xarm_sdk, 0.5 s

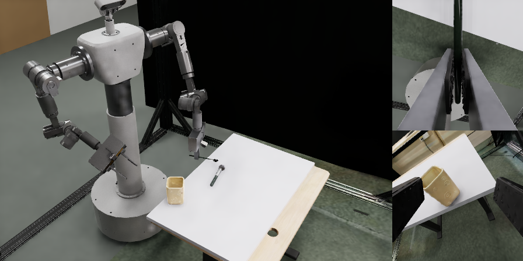R 440 -285 172, 88 25 -41, 2 -87 -49, 67. L 476 124 39, 1 -2 -100, 46 -89 3, 5. Base. Camera 1602 -1058 1326, -57 60 -56, 72 69 0
right.set_servo_cartesian([439.7, -284.9, 171.7, -130.2, -50.3, -41.3])
right.set_gripper_position(608)
left.set_servo_cartesian([476.1, 123.6, 39.1, 178.4, 0.0, 27.5])
left.set_gripper_position(49)
base.move(0.0, 0.0, 0.0)

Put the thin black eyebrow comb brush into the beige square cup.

right.set_servo_cartesian([470.7, -200.7, 201.0, -123.7, -44.6, -40.2])
right.set_gripper_position(524)
left.set_servo_cartesian([510.6, 82.9, 90.4, 164.2, -7.6, -8.5])
left.set_gripper_position(0)
